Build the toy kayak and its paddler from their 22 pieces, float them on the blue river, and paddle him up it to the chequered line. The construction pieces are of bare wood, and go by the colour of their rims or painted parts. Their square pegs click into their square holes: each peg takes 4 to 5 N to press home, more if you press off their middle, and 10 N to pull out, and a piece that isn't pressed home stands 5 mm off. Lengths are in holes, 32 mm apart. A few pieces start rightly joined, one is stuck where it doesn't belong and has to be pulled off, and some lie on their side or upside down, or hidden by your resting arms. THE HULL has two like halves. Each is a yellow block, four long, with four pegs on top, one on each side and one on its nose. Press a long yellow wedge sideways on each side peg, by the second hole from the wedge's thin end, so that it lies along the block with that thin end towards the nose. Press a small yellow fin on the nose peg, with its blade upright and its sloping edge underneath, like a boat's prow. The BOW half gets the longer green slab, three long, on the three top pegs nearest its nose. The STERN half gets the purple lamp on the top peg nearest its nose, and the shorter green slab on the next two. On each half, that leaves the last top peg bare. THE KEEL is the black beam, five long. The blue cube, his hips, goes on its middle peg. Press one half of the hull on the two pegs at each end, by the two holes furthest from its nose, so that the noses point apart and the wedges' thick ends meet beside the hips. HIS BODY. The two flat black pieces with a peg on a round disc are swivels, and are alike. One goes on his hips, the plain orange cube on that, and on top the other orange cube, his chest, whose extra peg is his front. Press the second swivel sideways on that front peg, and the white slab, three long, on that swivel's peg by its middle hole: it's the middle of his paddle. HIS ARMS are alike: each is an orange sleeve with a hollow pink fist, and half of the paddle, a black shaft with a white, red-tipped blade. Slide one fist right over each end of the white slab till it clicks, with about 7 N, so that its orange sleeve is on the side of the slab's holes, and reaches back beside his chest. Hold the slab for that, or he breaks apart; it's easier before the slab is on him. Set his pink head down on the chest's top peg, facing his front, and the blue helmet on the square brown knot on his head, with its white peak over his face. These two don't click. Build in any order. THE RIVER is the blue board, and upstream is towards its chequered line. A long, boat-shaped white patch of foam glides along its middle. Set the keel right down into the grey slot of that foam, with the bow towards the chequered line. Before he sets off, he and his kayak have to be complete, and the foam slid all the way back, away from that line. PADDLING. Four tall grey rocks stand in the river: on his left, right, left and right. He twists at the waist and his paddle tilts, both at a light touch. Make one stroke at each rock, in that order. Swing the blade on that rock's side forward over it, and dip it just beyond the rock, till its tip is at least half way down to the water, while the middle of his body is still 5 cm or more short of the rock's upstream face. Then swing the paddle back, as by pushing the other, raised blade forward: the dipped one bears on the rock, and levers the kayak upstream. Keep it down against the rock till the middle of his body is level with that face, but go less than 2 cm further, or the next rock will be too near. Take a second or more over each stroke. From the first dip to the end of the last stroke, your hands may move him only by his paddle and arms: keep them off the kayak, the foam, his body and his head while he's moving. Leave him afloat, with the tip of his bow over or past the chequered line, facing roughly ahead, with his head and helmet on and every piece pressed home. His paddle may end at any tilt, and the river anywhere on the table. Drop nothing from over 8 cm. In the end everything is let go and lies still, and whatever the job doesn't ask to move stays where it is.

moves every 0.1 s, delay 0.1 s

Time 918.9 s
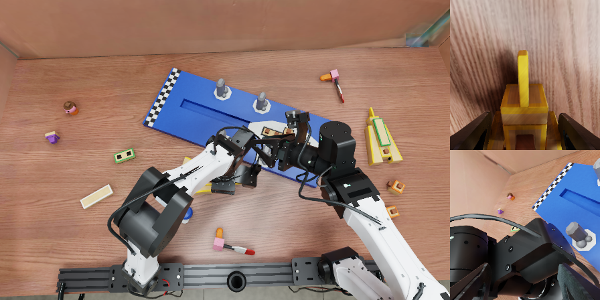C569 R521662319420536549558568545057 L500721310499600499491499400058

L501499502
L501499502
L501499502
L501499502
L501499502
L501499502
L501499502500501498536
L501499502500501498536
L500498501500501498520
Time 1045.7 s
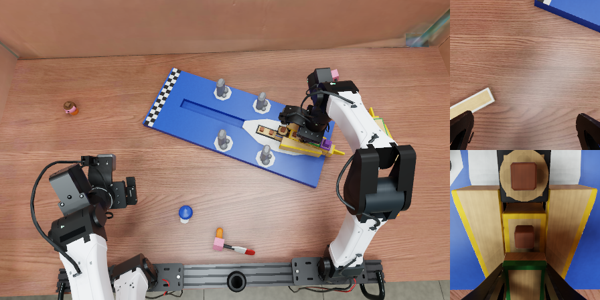C569 R562707340495600502538500592031 L430686301497582557600499506089

R512548473484499494490
R511546473484498494490
R511545473484498494490
R510535480488498495490
R509524486492499496490
R507516491495499496490
R506507496498499497490
R507508495498499497490
R506508495498499497490
R506509495498499497490
R507509495498499497490
R507509495498499497490
R506509495498499497490
R507509495498499497490
R507509495498499497490
R505500498499499497490
R504491502501499496490
R501493502500499496490
R500495504499499495490
R498497505499500496490
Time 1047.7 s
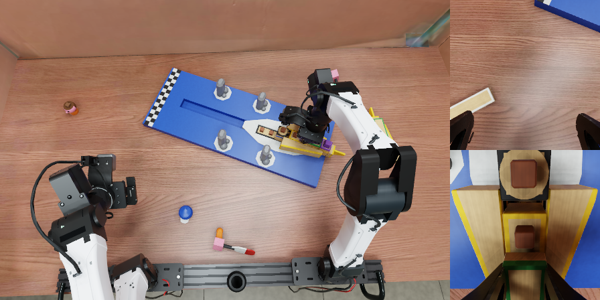C569 R562706340496600501539500592031 L430686301497582557600499506089

R496498506499500496490
R496498505500499497490
R497498505501499497490
R498498505
R498498505
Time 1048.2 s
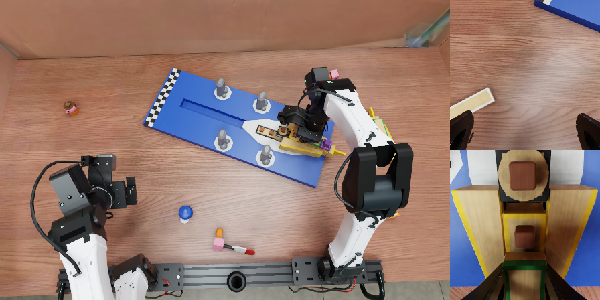C569 R562706340498600500539501592031 L430686301497582557600499506089

R498498504
R498498504
R498498504
R498498504
R498498504
R499498504
R500498503
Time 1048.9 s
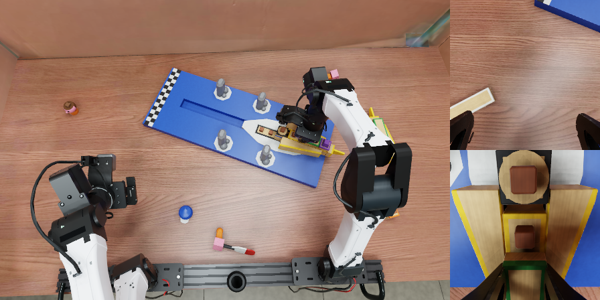C569 R561706341499600500539500592031 L430686301497582557600499506089

R501498503
R501498502
R501498502
R501498502
R501498502
R502498502
R502498502
R501498502
R501498502
R501498502
R501498502
R501498502
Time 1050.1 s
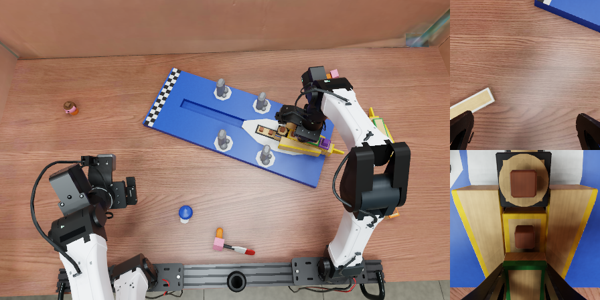C569 R561706341499600500538500592031 L430686301497582557600499506089

R502498501
R501499501
R501499501
R500491503502500500490
R500484506503500500490
R499488505
R498495504502499501490
R498501500
R498504500
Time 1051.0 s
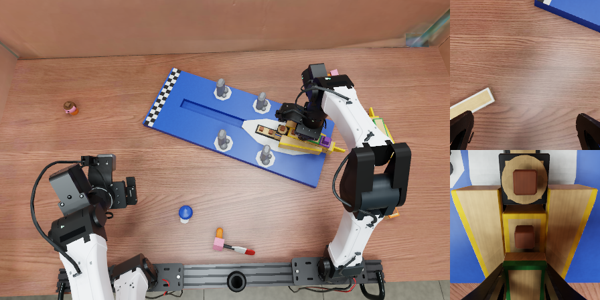C569 R560704342500600500538500593031 L430686301497582557600499506089

R498505499
R498505499
R499505498
R500505497
R500505497
R500504497
R500504497
R500504497
R500504497
R500504497
R500504497
R500502498
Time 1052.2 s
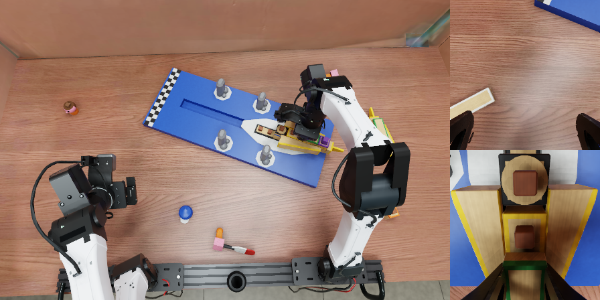C569 R560706341499600501538500593031 L430686301497582557600499506089

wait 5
R501498499
R501498499
R501498499
R501498499
R501498499
R500497500
R500497500
R500497500
R501497500
R500490502
R499483505502500500490
R498485506
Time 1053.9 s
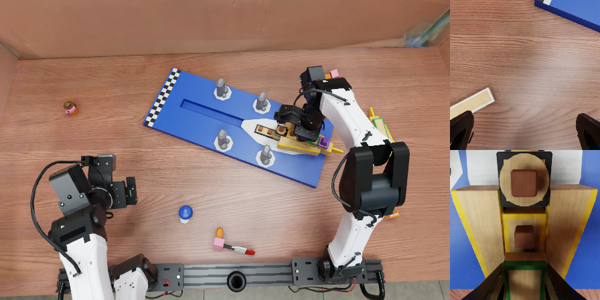C569 R560706341499600500538500593031 L430686301497582557600499506089

R498490506503501500490
R497495504502501500490
R496497503501501500490
R496498502
R496498501
R496498501
R496498501
R496498501
R496498501
R497498502
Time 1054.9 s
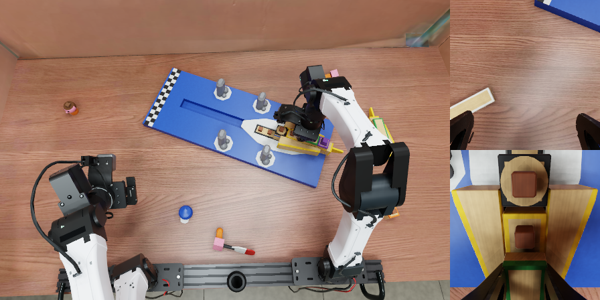C569 R559706341500600500538500593031 L430686301497582557600499506089

R499498501
R499498502
R499498502
R499498502
R499498502
R499498501
R499498502
R500498502
R500498502
R500498502
R500498502
R500498502
R500498502
R500498502
R500498502
R500499501
hold
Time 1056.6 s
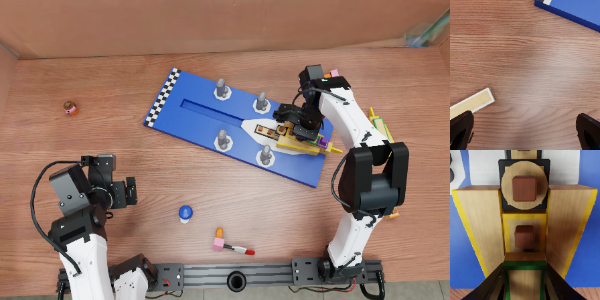C569 R559705341500600501539499592031 L430686301497582557600499506089

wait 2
R500501500
R499502501499500500490
R499504501
R499505501
R500507500
R500508500498500500490
R500510499497500500490
R500512499496500500490
R500514499496500500490
R500515498496500499490
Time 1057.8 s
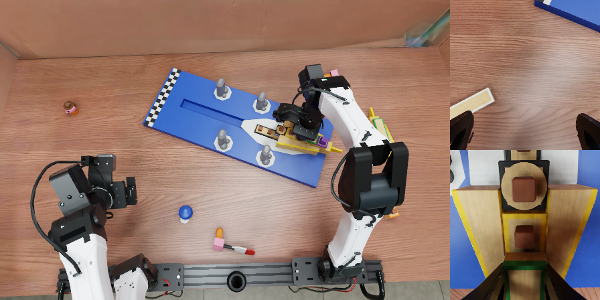C569 R559706342500600500539500592031 L430686301497582557600499506089

R500515498496500499490
R500515498496500500490
R500516497495500500490
R500517497495500500490
R501519495495500499490
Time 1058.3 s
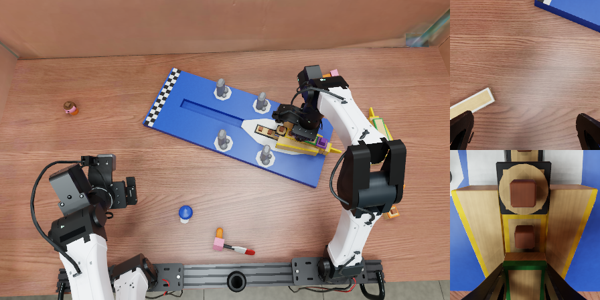C569 R559708342500600498538501592031 L430686301497582557600499506089

R502520493494500499490
R502522491494500499490
R502525490493500499490
R502528487492500499490
R503531485491499499490
R503534483490499498490
R504537481489499498490
R504539480489500498490
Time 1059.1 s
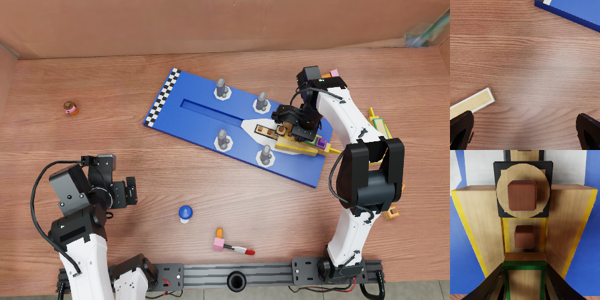C569 R558708342499600499538501592031 L430686301497582557600499506089

R505542478487500498490
R506544476486500497490
R506544475485500497490
R506544475485500497490
R506544475485500497490
R506544475485500497490
R506544475485500497490
R506540477487500498490
R505537479488500498490
R505534480489500498490
R504530482490500498490
R504527484491500499490
R504524486492500499490
R503522487493500499490
R503519489494500499490
R503515491496500500490
R502512493497500500490
R502508495498500500490
R502505497499500500490
R501502498500500500490
R501500499501500500490
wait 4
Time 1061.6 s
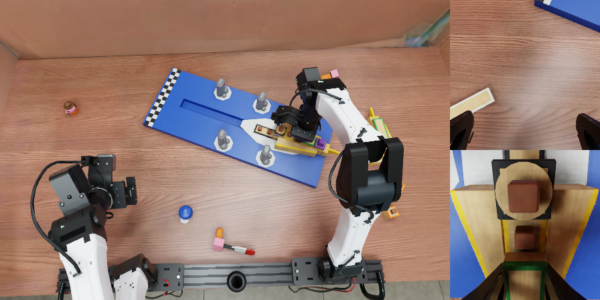C569 R558709342499600499538501592031 L430686301497582557600499506089

R501501498
R501501498
hold
hold
hold
